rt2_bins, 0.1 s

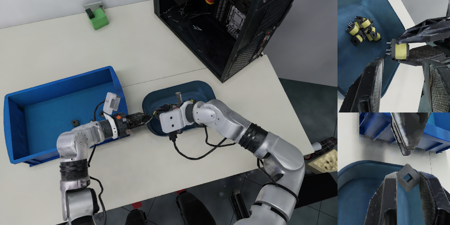R 361 -43 132, 40 72 -57, 83 -2 56, 14. L 358 -7 137, 17 -95 -28, -54 -33 78, 33. Camera 118 -9 761, 35 -9 -93, -25 -97 0

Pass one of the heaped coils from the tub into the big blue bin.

0 128 128 128 128 128 128 255 129 124 126 128 129 128 153
